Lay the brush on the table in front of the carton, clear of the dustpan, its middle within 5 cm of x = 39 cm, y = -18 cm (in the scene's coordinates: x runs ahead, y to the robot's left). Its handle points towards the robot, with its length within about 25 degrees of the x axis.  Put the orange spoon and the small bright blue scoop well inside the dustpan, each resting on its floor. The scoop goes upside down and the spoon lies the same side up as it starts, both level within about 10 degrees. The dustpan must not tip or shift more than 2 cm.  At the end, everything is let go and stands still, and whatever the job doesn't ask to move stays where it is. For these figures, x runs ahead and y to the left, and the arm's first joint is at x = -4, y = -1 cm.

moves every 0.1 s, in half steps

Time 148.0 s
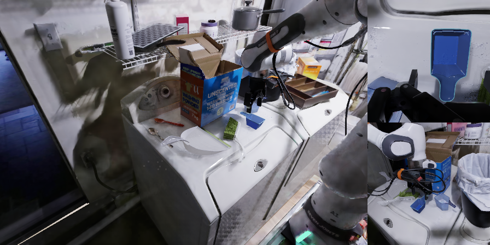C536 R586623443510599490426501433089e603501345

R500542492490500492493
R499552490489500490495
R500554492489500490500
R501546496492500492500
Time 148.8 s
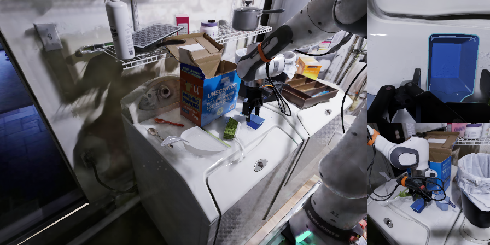C536 R586634441513598483426498432081e600504353

R504516499500502494500
R503518497502502493500
R503518497
R503514497
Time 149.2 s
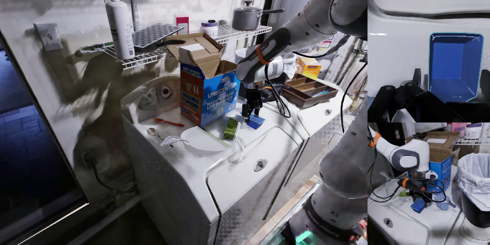C536 R586637441513598483426498432081e599505355

R505508495
R505504495
R505500495
R505500495
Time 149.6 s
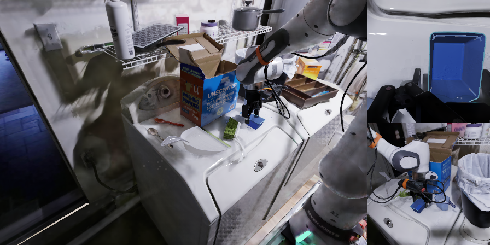C536 R587638441514598483426498432081e599505355

R505500495
R503500495
R500500494
R500500494
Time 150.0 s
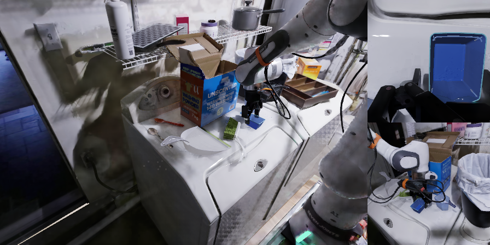C536 R587638441516597483426501433082e599505355

R500498494
R501496496
R501496498
R501494498
R501494498
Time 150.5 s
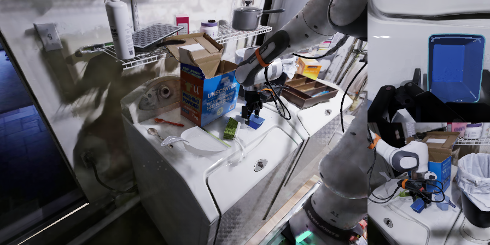C536 R587638441516597484426501433082e599505355

R501496498
hold
hold
hold
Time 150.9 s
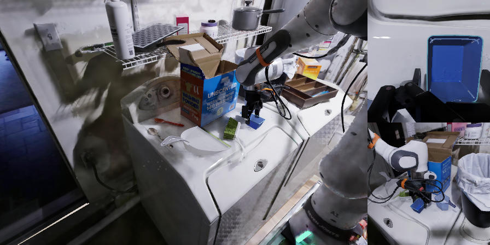C536 R587637441516597484426501433082e599505354

hold
hold
R501500502498498501460
R501500502498498501460
R501500502498498501460
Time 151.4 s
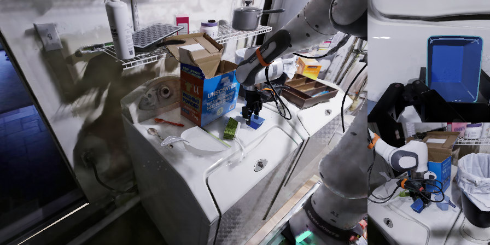C536 R587637440516597484426501433068e599505354

R501500502498498501460
R501500502498498501460
R501502502498500501460
R501502502498498501460
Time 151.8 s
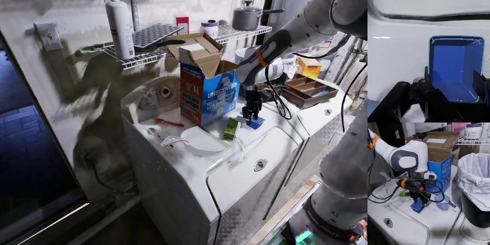C536 R587637441516597484426501433057e599505354

R501502502498500501460
hold
hold
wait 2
R502468499501494510490
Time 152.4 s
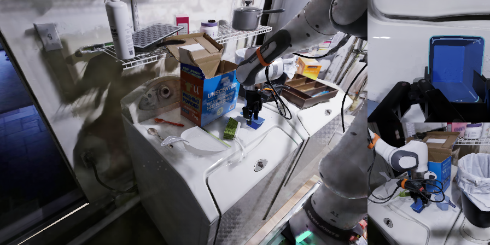C536 R587637441516597484426501432057e599505354

R508434498503486518490
R511420495505480528490
R514416490509476535490
R514432484511472541490
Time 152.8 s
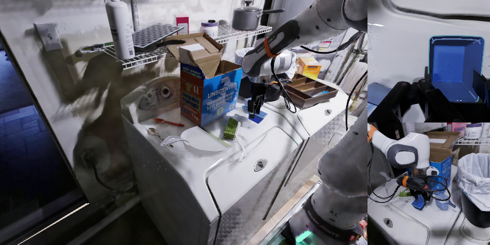C536 R589630443508599486433495426057e602503350

R514454476512470544490
R516470475512468544490
R515478479514468546490
R514482484516468545490
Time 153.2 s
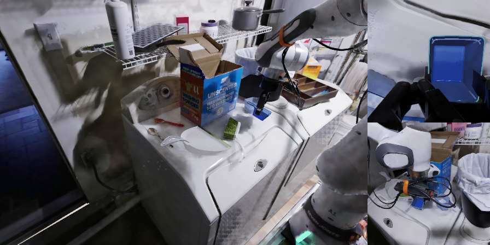C536 R592624442485598489450483415057e607501344

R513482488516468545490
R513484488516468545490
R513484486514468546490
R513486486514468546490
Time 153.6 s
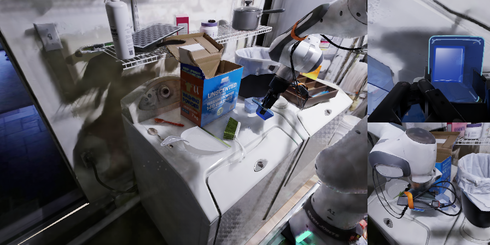C536 R594622441464593491470480407056e609501343

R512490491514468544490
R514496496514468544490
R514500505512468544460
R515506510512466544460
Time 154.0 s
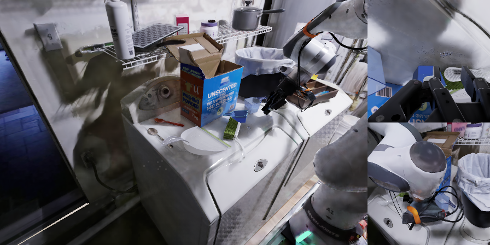C536 R597621439446583489491482402031e611501346

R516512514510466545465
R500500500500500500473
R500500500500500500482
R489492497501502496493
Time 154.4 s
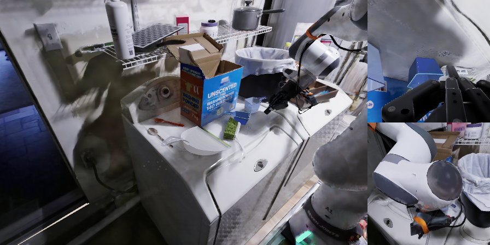C536 R598622439439578486501483401000e612504353

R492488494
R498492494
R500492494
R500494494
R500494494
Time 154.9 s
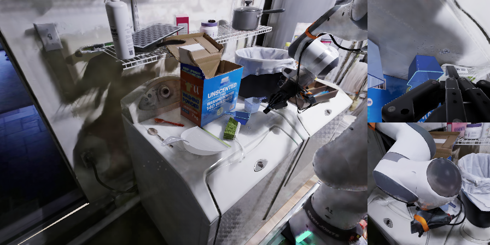C536 R597621440439578486501484401000e611503352

R500494494
R500498492
R502500491
R502504493
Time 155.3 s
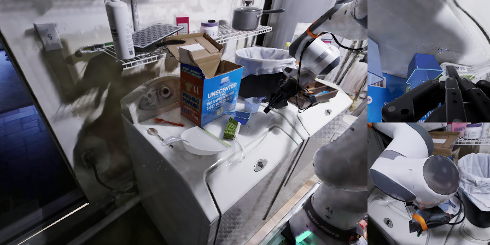C536 R597620439439578487501484401000e611503351

R501504498
hold
hold
hold
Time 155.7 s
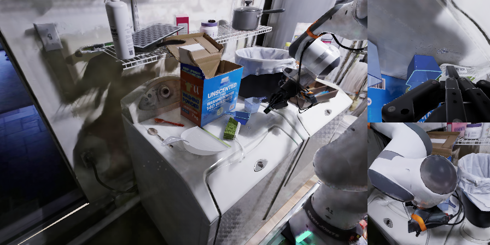C536 R597621438440579487500484401000e611503350

hold
R486502508500508485515
R471504514501516473515
R452502515502520462526
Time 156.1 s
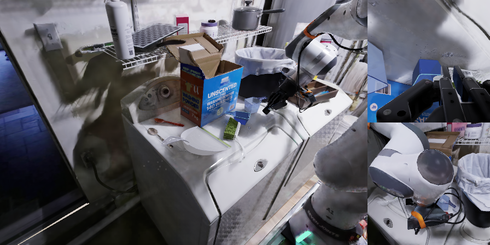C536 R598622440444582489495484401013e611502349

R439498512505522457517
R438496508505524457529
R444496507505524457521
R454498506504524460527
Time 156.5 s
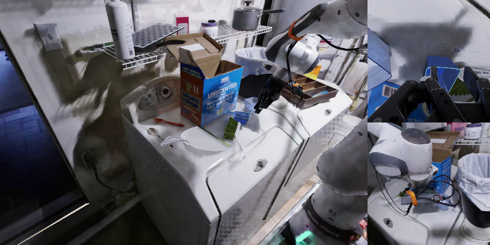C536 R587622443467594497479490403043e608500342

R462502506503522464517
R470504506502520470515
R482506503501514481508
R488506501502512483515
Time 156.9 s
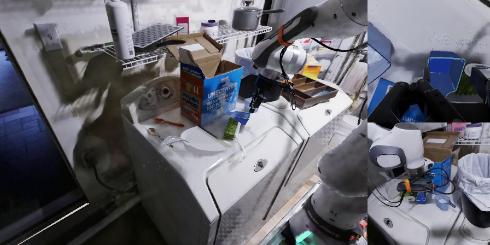C536 R582621444481598501470496405061e606500340

R492506502500510484515
R490506503500510484512
R484506502500510484500
R483506505500510484500
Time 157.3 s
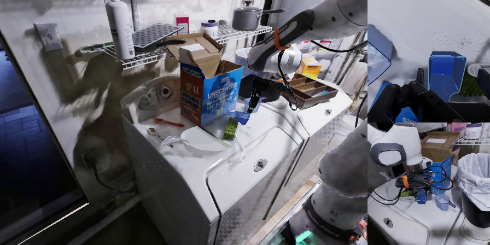C536 R580622445490599503465499406075e606500339

R485506504500508485500
R491506505499506490500
R497506505498504494500
R502506506
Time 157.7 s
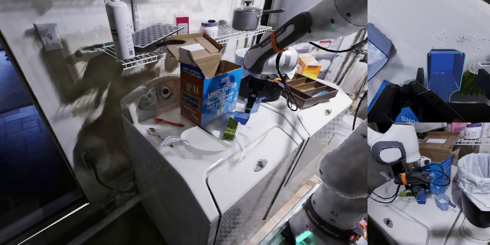C536 R578622445495600504462502407075e605500339

R504506507
R504506507
R503506505
R502506506
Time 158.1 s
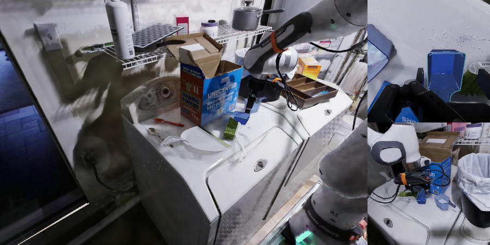C536 R579622445495600504462502408075e605500340

R502506506
R501504504
R501504502
hold
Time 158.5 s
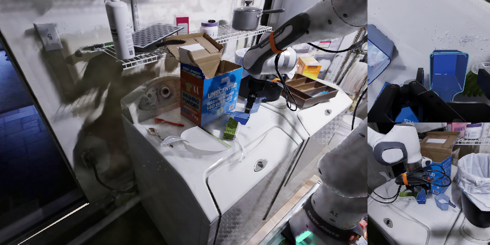C536 R579622446495600504462502408075e604500341

hold
R501498498
R501496496
R501496496
R501498496
R501498496
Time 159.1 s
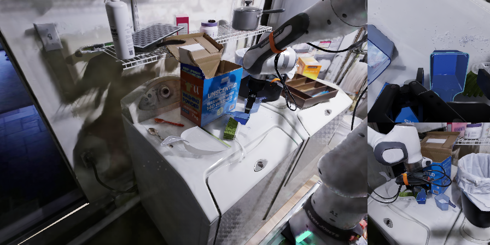C536 R579623446496600503462501408075e604500341

R501498498
R499498498
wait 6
R501520498
R503538495
R503548495
R503556497501498502500
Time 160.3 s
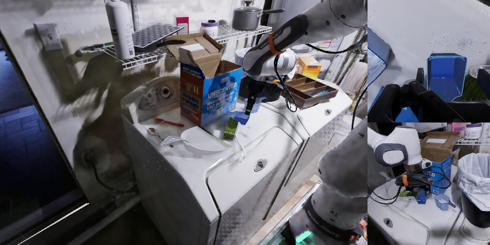C536 R579624445496600502462500408075e604500342

R501556504
R500552506
R498544509505498503500
R498538507505498505500
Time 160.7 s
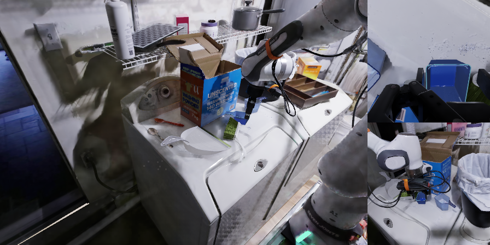C536 R580630444497600501462500408075e603501345

R496536507505498505500
R496534507505498505500
R496536507505498505500
R493532506505498505500
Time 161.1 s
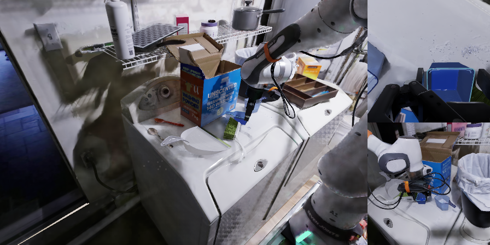C536 R580633444497600501462500408075e602502347

R493528506505498505500
R495522505503498505500
R495518505503498505500
R495516505503498505500
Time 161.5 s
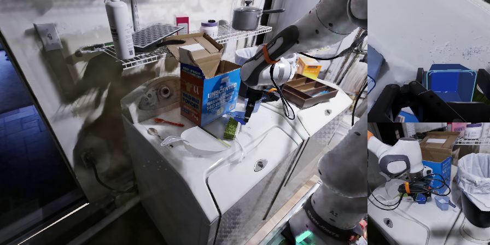C536 R580634444497600501462500408075e602502348

R495514505505498505500
R497514505503498505500
R499510502
R500506500
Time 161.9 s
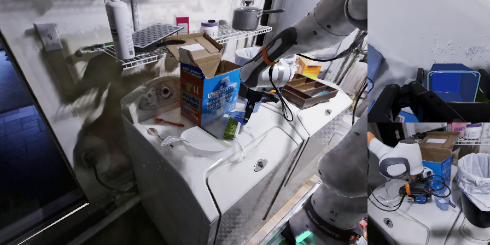C536 R579636445495600502462500407075e602502349

hold
hold
hold
hold
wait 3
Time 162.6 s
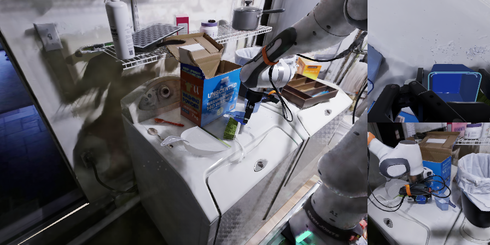C536 R579636445495600503463501407075e602503349

R500498500500500500460
R500498500500500500460
R500498500500500500460
R500498500500500500460
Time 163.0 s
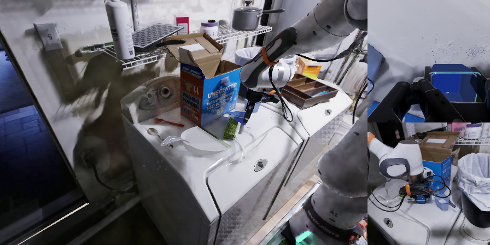C536 R579636445495600503463501407057e602502349

R500498500500500500460
R500498500500500500460
R500498500500500500460
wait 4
R523494494500492500490
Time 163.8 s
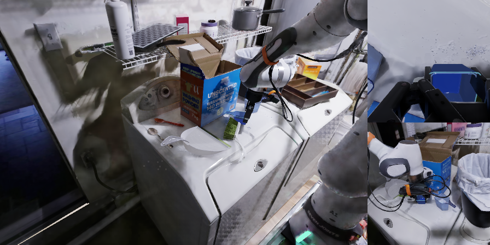C536 R579636445495600503463501407057e602502349

R546488486500484500490
R563486481500474500490
R572486475500470500490
R569488473498462499490
